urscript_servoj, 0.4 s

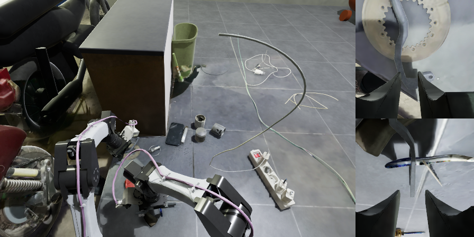R joints 56 113 82 -58 0 -44, 209 42 54, 0 1 -100, 98 18 0, 33. L joints 8 125 94 -49 15 50, 428 270 25, 19 -24 -95, -69 -73 4, 22. Camera -44 -3 821, 68 0 -74, 3 -100 3
servoj([0.9813, 1.9787, 1.4331, -1.0157, -0.0063, -0.7687]) # right
rq_move(157) # right
servoj([0.1344, 2.1818, 1.6320, -0.8552, 0.2657, 0.8653]) # left
rq_move(191) # left

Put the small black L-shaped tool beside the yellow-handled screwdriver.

servoj([0.9827, 2.0133, 1.3706, -0.9594, -0.0022, -0.7594]) # right
rq_move(159) # right
servoj([0.1339, 2.1305, 1.7345, -0.9065, 0.2674, 0.8643]) # left
